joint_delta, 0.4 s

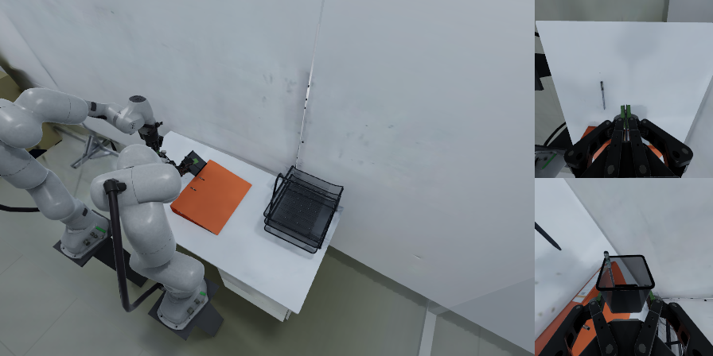R joints 9 7 38 -142 -108 129 82, 480 6 174, 89 -9 -46, 36 -50 79, 77. L joints -17 0 9 -137 0 132 -101, 463 240 151, -9 2 -100, 99 7 -9, 5. Camera -92 -736 1238, 52 28 -81, 48 -88 0

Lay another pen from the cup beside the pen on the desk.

R500500500500500500500460 L514467537357331663703496
